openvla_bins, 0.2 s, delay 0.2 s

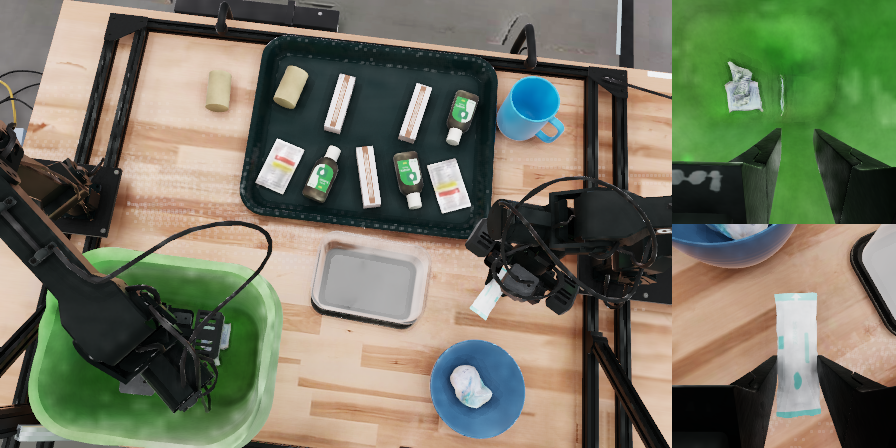R 265 100 895, -29 53 79, -80 -59 11, 28. L -247 149 777, -14 21 97, -98 -14 -11, 22. Camera 953, 1 -25 -97

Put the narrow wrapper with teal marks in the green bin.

114 125 108 129 122 146 0 130 119 108 123 155 123 74
